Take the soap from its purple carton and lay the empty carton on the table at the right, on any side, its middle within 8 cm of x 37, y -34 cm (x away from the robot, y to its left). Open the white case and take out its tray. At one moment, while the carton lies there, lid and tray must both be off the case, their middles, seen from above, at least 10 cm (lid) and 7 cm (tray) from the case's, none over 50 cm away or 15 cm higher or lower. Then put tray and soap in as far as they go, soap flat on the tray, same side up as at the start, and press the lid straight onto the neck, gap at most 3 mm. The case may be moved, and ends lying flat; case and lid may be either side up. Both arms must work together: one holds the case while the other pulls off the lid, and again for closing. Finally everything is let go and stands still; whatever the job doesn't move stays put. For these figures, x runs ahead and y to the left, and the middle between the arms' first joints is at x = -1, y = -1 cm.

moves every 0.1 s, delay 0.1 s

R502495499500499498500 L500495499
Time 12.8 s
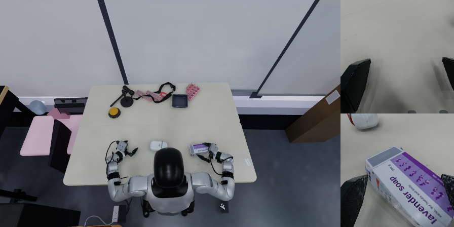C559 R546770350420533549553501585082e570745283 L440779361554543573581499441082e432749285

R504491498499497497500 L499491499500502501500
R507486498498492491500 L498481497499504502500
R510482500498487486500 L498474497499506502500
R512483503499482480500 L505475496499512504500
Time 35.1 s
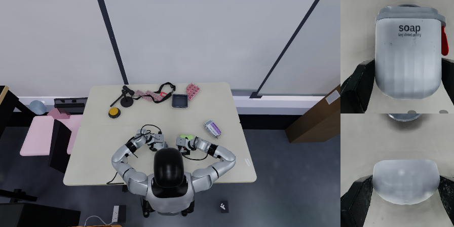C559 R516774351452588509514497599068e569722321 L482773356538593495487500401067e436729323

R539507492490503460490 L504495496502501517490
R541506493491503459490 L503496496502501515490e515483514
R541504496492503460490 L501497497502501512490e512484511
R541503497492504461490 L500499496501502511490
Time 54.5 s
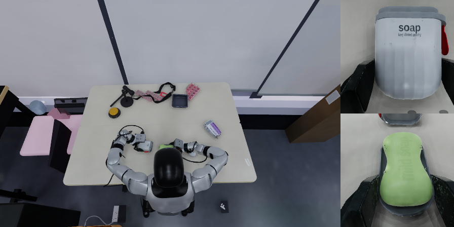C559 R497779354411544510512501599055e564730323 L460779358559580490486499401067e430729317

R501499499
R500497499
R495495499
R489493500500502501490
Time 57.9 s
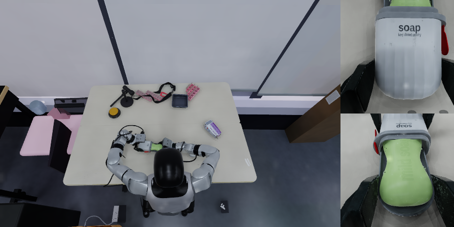C559 R477777355410541515517502598055e553734329 L460779358559580490485499401067e430729317

R484502506
R488501505
R491500504
R496500503
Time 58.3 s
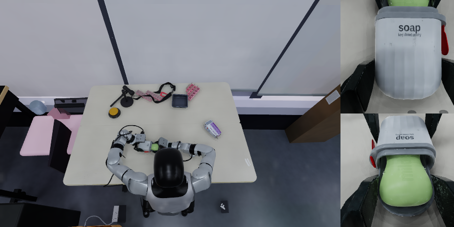C559 R473777356410542515517502598055e549735330 L460779358559580490485499401067e430729317

R498500502
hold
hold
hold
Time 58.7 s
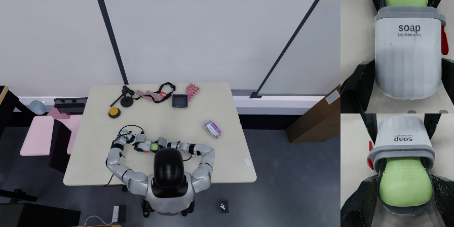C559 R472777356410542515518502598055e549735330 L460779358559580490485499401067e430729317

hold
hold
hold
R499499500500500500514
R499499500500500500510
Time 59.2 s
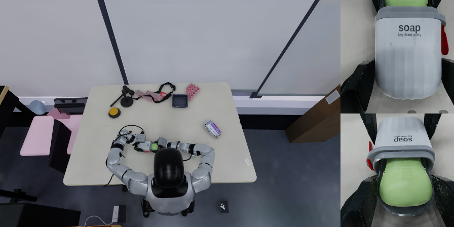C559 R472777357410542515518502598057e548735330 L460779358559580490485499401067e430729317

R500500500500500500507
R500502499
R500502498
R501502499
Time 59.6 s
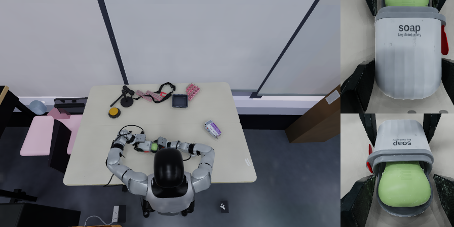C559 R472777357410541516518502598065e549735330 L460779358559580490485499401067e430729317

R507502498
R513501496
R523500492
R530501489
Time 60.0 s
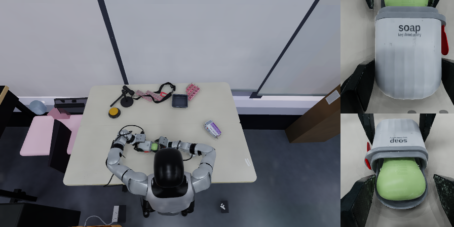C559 R476776357410541517519501598065e552734330 L460779358559580490485499401067e430729317

R526502488
R518502488
R509503491
R505504494
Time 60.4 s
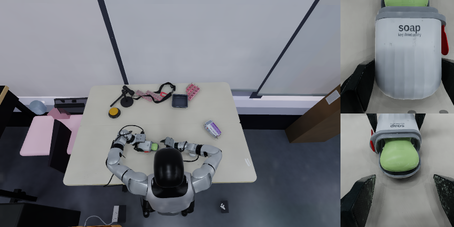C559 R483775356410541517519501598065e557732327 L460779358559580490485499401067e430729317

R502505494
R503505495
R503505496
R503505496
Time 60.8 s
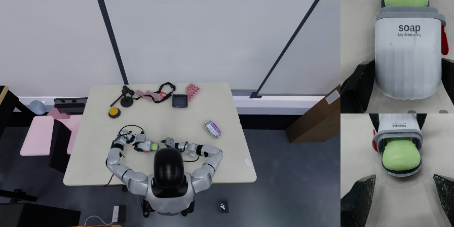C559 R483775355410540517519501598065e558732327 L460779358559580490485499401067e430729317

R503505496
R503505496
R503506496
R503506496
R502504497
R502503498
R502503498
R502503498
R502503498
R502503498
R501503498
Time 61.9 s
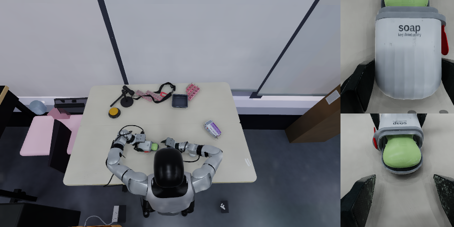C559 R484775355410541516519502598065e558732327 L460779358559580490485499401067e430729317

R500502498
hold
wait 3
R500501499500500500460
R499501500500500500460
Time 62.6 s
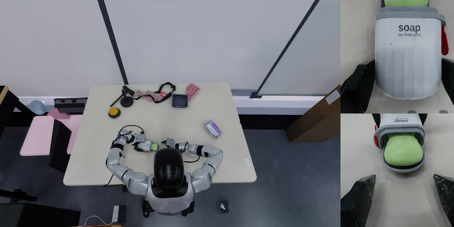C559 R484776354410541516518502598050e558732327 L460779358559580490485499401067e430729317

R499501500500500500467
R498500501500500500485
R495500502500500500495
R492501502
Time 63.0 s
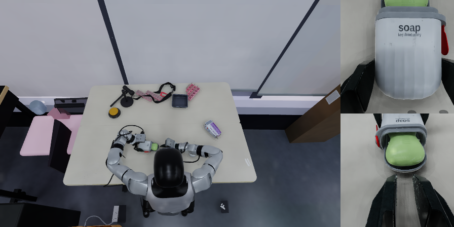C559 R483776354410541515518503598017e557733327 L460779358559580490485499401067e430729317

R487501504
R484499507
R482499507
R483499508
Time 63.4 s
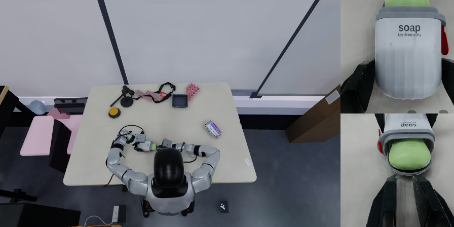C559 R478777354410541514517502599017e554734328 L460779358559580490485499401067e430729317

R489498507
R494497507
R504494504
R512492501
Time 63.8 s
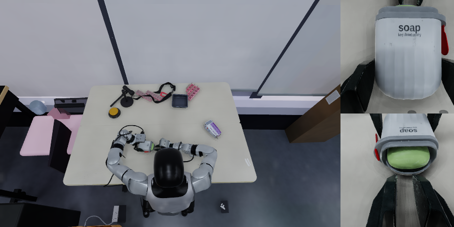C559 R476778355411543515518502598017e553734329 L460779358559580490486499401067e430729317

R513491499
R510492498
R505495498
R502497499
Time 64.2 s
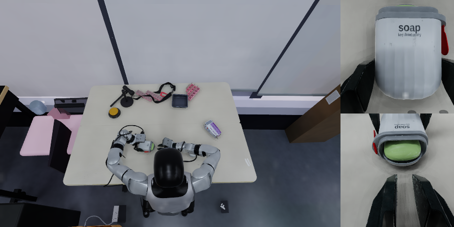C559 R481776355411542516518501598017e556733328 L460779358559580490486499401067e430729317

R499498500
R499498500
R500498501
hold
R500498501
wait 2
R500499502
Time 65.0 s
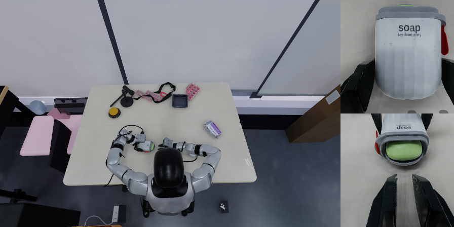C559 R480775355410542515518502598017e556732328 L460779358559580490486499401067e430729317

R500499502
R500499502
hold
R503494501500501500540
R505489500500501500540
R514483497499500495540
R520480496498499490531
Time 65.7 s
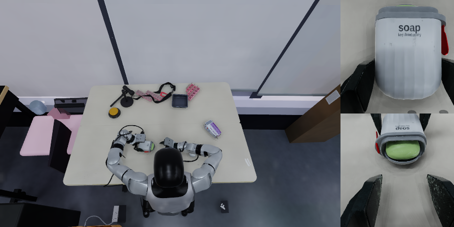C559 R483773355411543516519501598063e559728328 L460779358559580490486499401067e430729317

R530486493495499479518
R535494490492499471506
R541502488491499465500
R545506487490500463500
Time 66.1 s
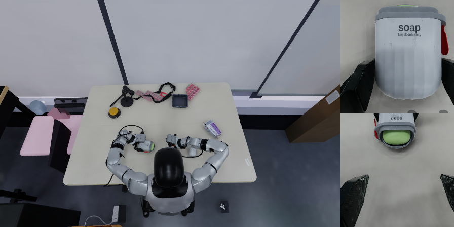C559 R495767355428568514517498598080e562715329 L460779358559580490486499401067e430729317

R548506488490500462500
R550505489490501461500
R551504490490501461500
R551503490490501461500
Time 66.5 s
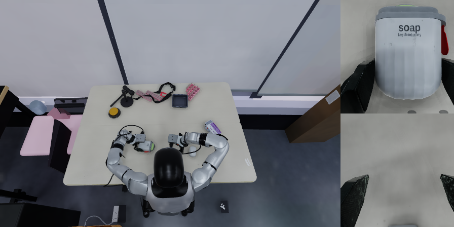C559 R510768352466594506514499599080e558705331 L460779358559580490486499401067e430729317

R552502493491502460500e477490511
R553500494492502460500e474492511
R548500498495502465500
R543500501497502469500
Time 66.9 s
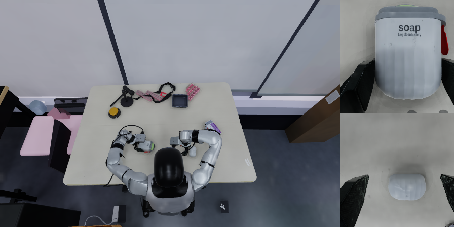C559 R525769349510599497512502599080e550701335 L460779358559580490486499401067e430729317

R530504501498502479500
R519504503500502488500
R510502504501502495500
R506501503501502497500e496495500
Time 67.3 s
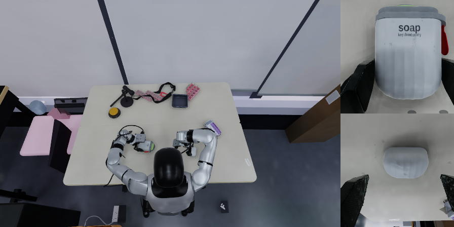C559 R532770349527596495513502599080e545701336 L460779358559580490486499401067e430729317

R504499503e496494500
R503499502
R503499502
R503499503
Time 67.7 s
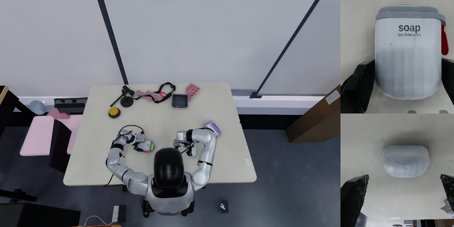C559 R532771349528596494514502599080e544700336 L460779358559580490486499401067e430729317

R503499503
R503499503
R503498503
R503498503
R502498503
R502499502
R501499502
R502502502
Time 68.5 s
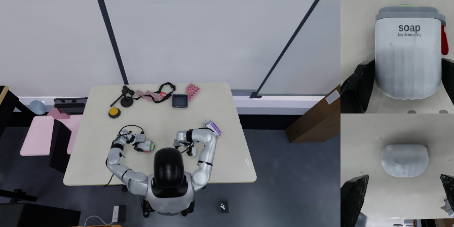C559 R533771349528596495514501599080e544701336 L460779358559580490486499401067e430729317

R504506502
R506515502501500499500
R508522501
R509522503
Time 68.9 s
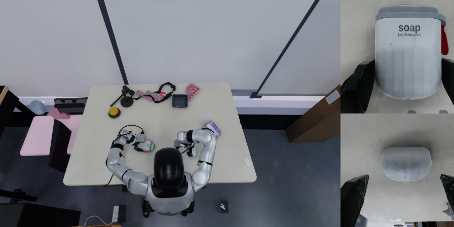C559 R534775348528596494514502599080e545703337 L460779358559580490486499401067e430729317

R508520503
R507513504
R505508503e497501501
R504503503e496498501
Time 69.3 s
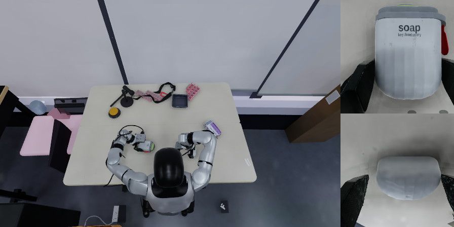C559 R536781349528596495514501599080e545707337 L460779358559580490486499401067e430729317

R503501502
R502500501
R502499502
R502499502
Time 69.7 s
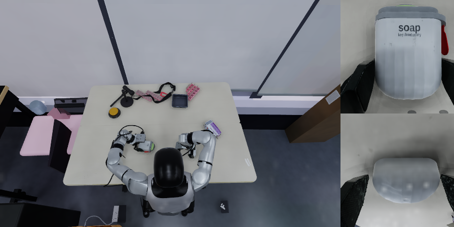C559 R536781349528596495514501599080e545707337 L460779358559580490486499401067e430729317

R502499502
R502499502
R502499502
R502499502
R502499502
R502499502
R502499502
R502499502
R501499502
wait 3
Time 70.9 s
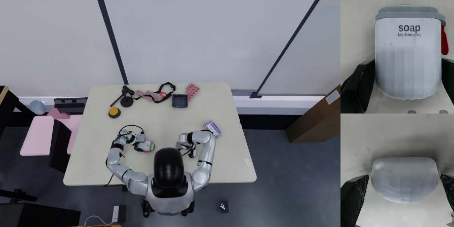C559 R536781349529596496514500599080e545707337 L460779358559580490486499401067e430729317

R500500501501500499460
R501500500501500499460
R501500499500500500460
R500500499500500500460
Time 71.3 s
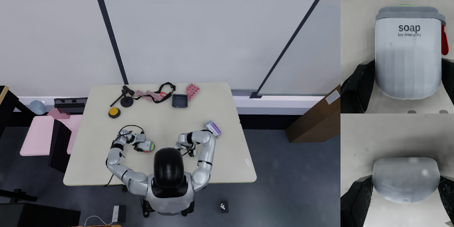C559 R536781350529596497514499599068e545707337 L460779358559580490485499401067e430729317

R500500499500500500460
R499496499
R499491498
R491486500500500506490
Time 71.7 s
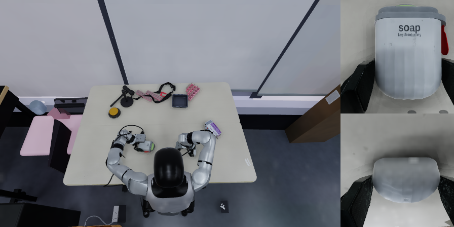C559 R536780350530596498514498599068e546705337 L460779358559580490486499401067e430729317

R484484501501500512490
R467489502503500523490
R454494503505499531490
R444497505506499537490
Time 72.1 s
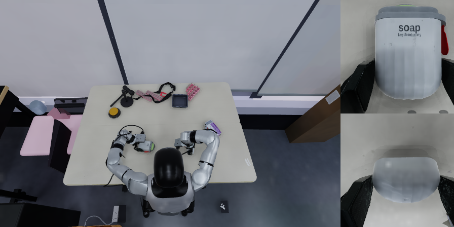C559 R528775351508600501516498599068e550703335 L460779358559580490485499401067e430729317

R441498506507498539490
R439497507507498540490
R439494508508498540490
R440492510510499540490
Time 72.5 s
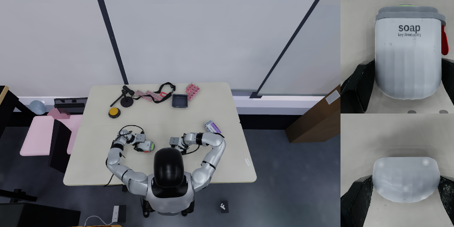C559 R509776351463593505517502599068e557709332 L460779358559580490485499401067e430729317

R440490511510499540490
R442488512510499540490
R444487514511500539490e497544495
R453489512509500530490e492539497
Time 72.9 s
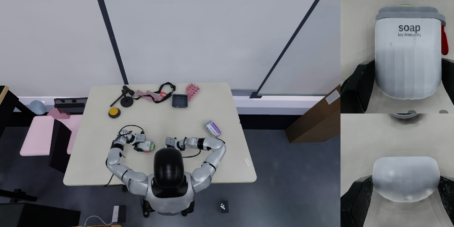C559 R490776353425566511517503599068e558720331 L460779358559580490485499401067e430729317

R461491512508500522490
R475493510506500512490
R486497507503500506490
R494497504502500503490
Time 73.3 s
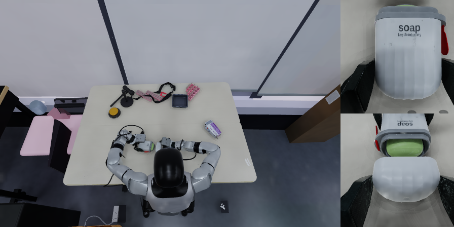C559 R480775355415551514517500599068e555729331 L460779358559580490485499401067e430729317

R497497501
R498496499
R498496499
R498496499
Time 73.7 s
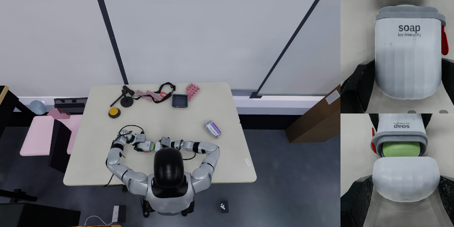C559 R480775356415551515517499599068e554730331 L460779358559580490485499401067e430729317

R498496499
R498496499
R498496499
R498497499
R499498499
hold
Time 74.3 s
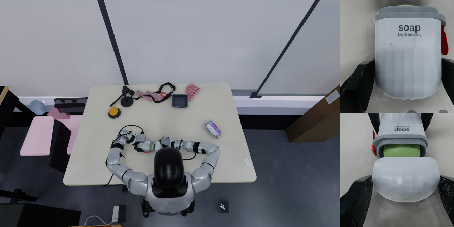C559 R479775356414549515517499599068e554730331 L460779358559580490485499401067e430729317

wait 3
R497501500499500499490
R495502500498500499490
R491502501497500498490
R488501503497500498490
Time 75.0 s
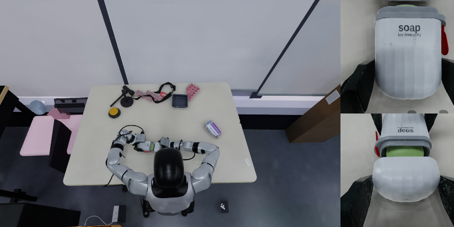C559 R477775355414550513516501599068e553730331 L460779358559580490485499401067e430729317

R486501504
R486501505
R488501505
R489501505
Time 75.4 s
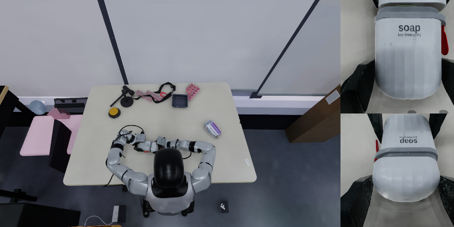C559 R472776355415551512515502599068e549731332 L460779358559580490486499401067e430728317

R492502504
R494502503
R494503501501500503490 Le499495502
R494504500501500505490 L503500499e500494502
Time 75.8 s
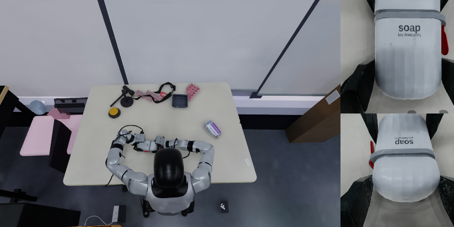C559 R471776357415551513516503599068e547732332 L459779359558581491486499401067e430728317

R495503500502500508490 L505500498
R495503499502500509490 L506500498
R495502499502500510490 L507500498
R494502499502500510490 L508499498
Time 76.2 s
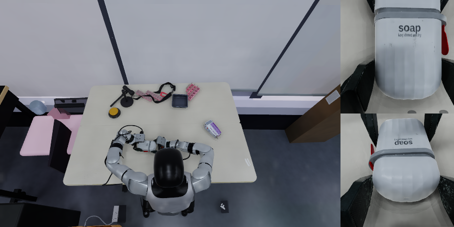C559 R470776357409540514516503599068e547736331 L458779359558581492487499401067e430727318

R493501500502500507490 L510499497
R493501500501499504490 L512499496
R492501499 L514499496500502497490
R492500500 L515500496500502497490
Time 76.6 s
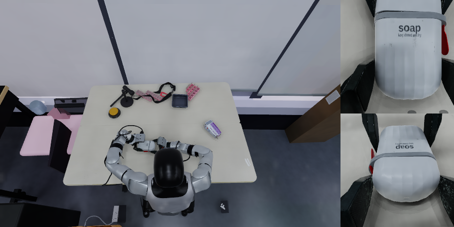C559 R469776357407533513515502599068e546738329 L458779359557582492489498401067e429726317

R492500500 L514499497500503497490
R493500499 L513499497499504497490
R497500499 L510499497499504496490
R501500498 L507499498500504496490
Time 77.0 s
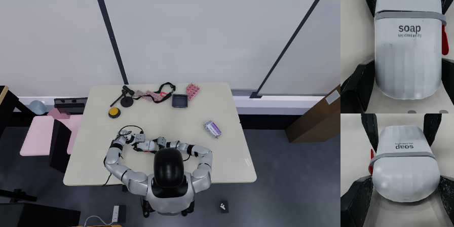C559 R469776357407533513515502599068e546739329 L458779358557582493490498401067e429726317

R503500497 L506499499500504496490
R504500496 L504499499500503497490
R502500497 L503500499
R500501497 L502500499
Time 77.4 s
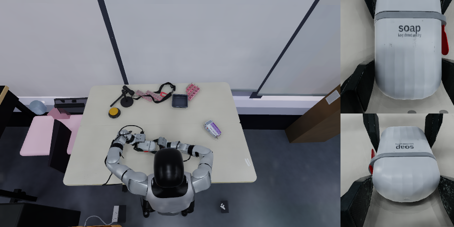C559 R470776357407533514515502599068e547739329 L459779358559580491486498401067e430727318

R499501498
R499501498
R499501498
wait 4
R499500499500500500514 L501500500500500499516
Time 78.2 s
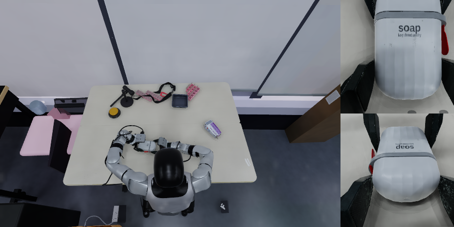C559 R470776357407533514515502599068e547739329 L459779358559580491486499401067e430727318

R499500499500500500514 L501500500500500499516
R499500499500500501512 L500500501500500500513
L498498503
L498497503
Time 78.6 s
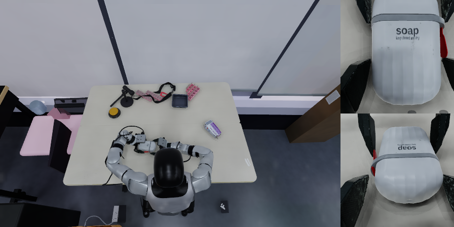C559 R470776356406532513515503599081e547739329 L460780357560579489486498401081e430727318

R501500502 L498497503
R501500502 L497497503
R505499501 L496494504501499502500
R509497500 L495490504502499504500
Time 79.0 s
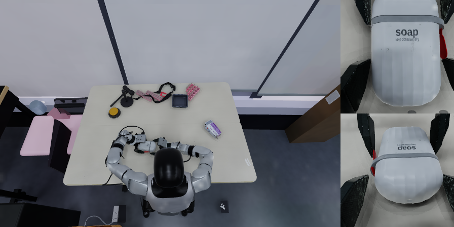C559 R470776356406532514516502599081e548738328 L461780357560579489485498401081e430726317

R517492497 L494481504502499507500
R523489494 L493475504502499509500
R525483493 L491471504502500510500
R522479492 L489469503502500510500
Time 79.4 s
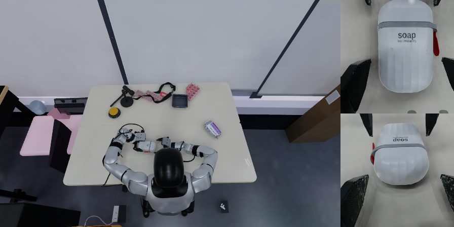C559 R479773356407533515517501599081e554735327 L459772358554584491486498401081e428722317

R516480493 L489474503502500509500
R510483495 L491480502501499507500
R504489498 L494489502501499504500
R501494500 L494494503501499503500
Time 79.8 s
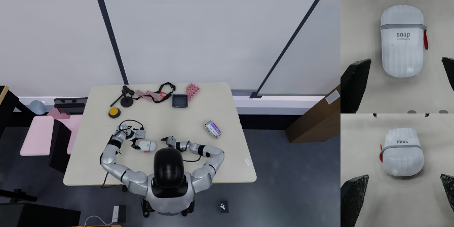C559 R484768354406532514516502599081e560731326 L457765358548587490485497401081e427717316

R500497501 L495497504502499502500
R500497502 L495497504502499502500
R501497502 L496497504502499502500
R501497502 L496497505502498502500
R501497502 L496497505502498502500
R501498502 L496497505502499502500
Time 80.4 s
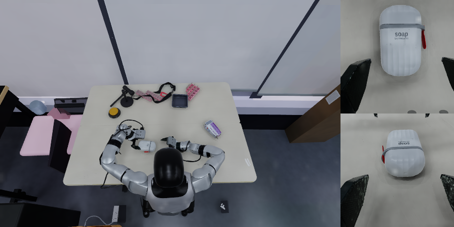C559 R484768354406532514515503599081e561731326 L457765358548587490485496401081e427717316

R501498503 L496496504503499502500
R501498503 L496496505503499502500
R501498503 L496497504
R501498503 L496497505
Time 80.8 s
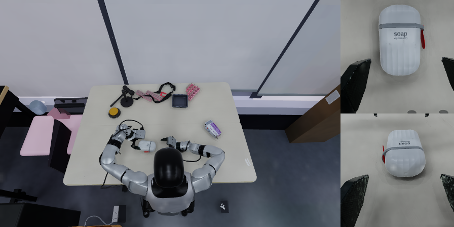C559 R484768354406532513515503599081e561731326 L457765357548587490485496401081e426717316

R501498503 L496497505
R500498502 L496497505
R500499502 L496497505
L496497505
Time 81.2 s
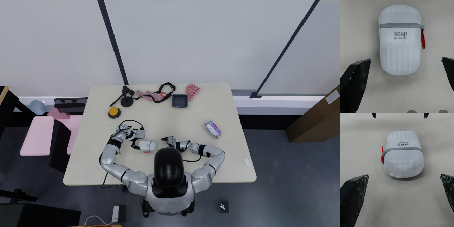C559 R484768354406532514515502599081e561731326 L457764358548587490485497401081e426716316

L497498504
L498498503
L498498502
L499498502
L499498502
L498498502
